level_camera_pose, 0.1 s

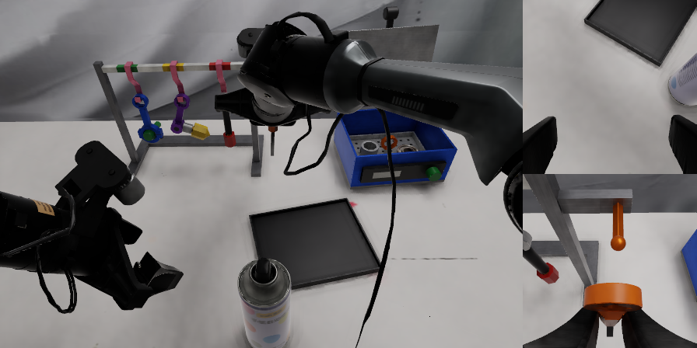R 4 314 479, 0 73 68, 100 4 -4, 16. L -151 343 238, 41 82 41, 71 0 -71, 83. Camera 480, -3 68 73, 100 5 0
R501578370500573568600504496016 L462586309541582541571500429083

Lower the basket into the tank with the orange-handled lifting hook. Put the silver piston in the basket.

R502580372502574567600503494000 L462586309541582541571500429084
